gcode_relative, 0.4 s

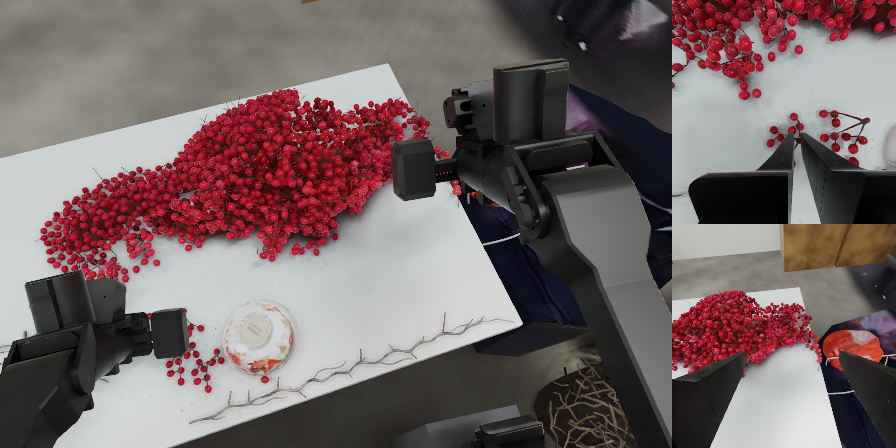R 356 -226 273, 74 2 -67, 0 -100 -2, 86. L 278 236 57, 48 -4 -88, -7 -100 0, 5. Camera 44 -20 742, 45 -9 -89, -19 -98 0

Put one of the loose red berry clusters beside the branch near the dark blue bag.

T1 G91 G1 X-1.9 Y-7.8 Z3.4 A0.0 B0.1 C-1.3 S86.0
T2 G91 G1 X-0.1 Y-0.6 Z9.0 A0.0 B0.0 C0.0 S0.0
